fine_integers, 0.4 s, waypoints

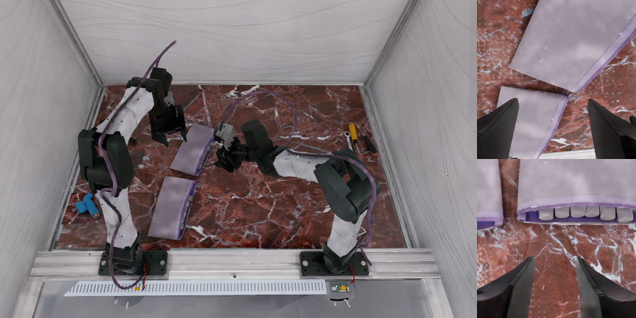R 324 52 92, 30 84 -46, 94 -34 0, 37. L 384 202 118, 15 -15 -98, 17 -97 17, 60. Camera -174 -3 941, 50 -1 -86, 0 -100 1
32401,5211,9152,-18600,-12961,-11308,3653,38408,20186,11767,29579,2798,2105,5969

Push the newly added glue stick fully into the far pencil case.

done
